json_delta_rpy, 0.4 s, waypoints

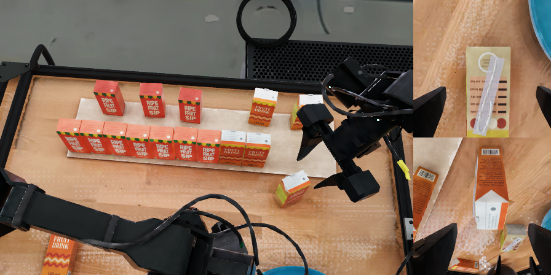R 119 -208 136, -25 43 -86, -87 -49 1, 58. L -60 -34 78, 10 -24 -97, -90 -43 1, 73. Camera -160 -30 848, 42 2 -91, 8 -100 1

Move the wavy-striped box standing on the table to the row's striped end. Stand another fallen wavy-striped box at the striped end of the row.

{"right": {"position": {"x": -11.4, "y": 20.4, "z": -48.0}, "rotation": {"roll": -0.1, "pitch": 0.1, "yaw": -0.5}, "grip": 0.73}, "left": {"position": {"x": 6.3, "y": -13.2, "z": -55.2}, "rotation": {"roll": -0.1, "pitch": 0.2, "yaw": -0.4}, "grip": 0.92}}
